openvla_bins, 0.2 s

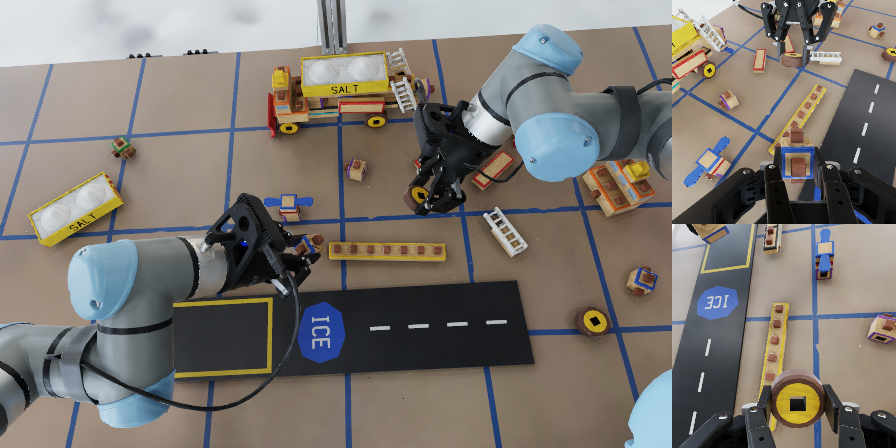R 146 -46 759, -38 54 75, -8 -83 56, 52. L -47 40 677, 62 -5 78, 52 77 -36, 32. Camera 807, -6 -39 -92

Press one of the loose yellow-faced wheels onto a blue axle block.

88 140 100 129 92 113 33 128 128 128 128 128 128 0
